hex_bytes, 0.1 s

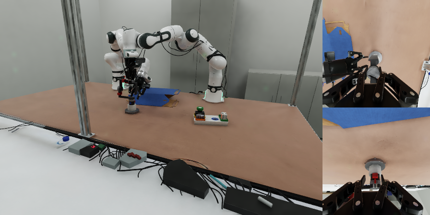R -206 390 1386, -22 76 -61, 94 0 -34, 55. L -214 259 1332, 1 100 -1, -30 -1 -95, 41. Camera 487, 0 32 95, 100 0 0

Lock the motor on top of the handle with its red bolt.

8008008267FE8057F9612800800800800800800FDC
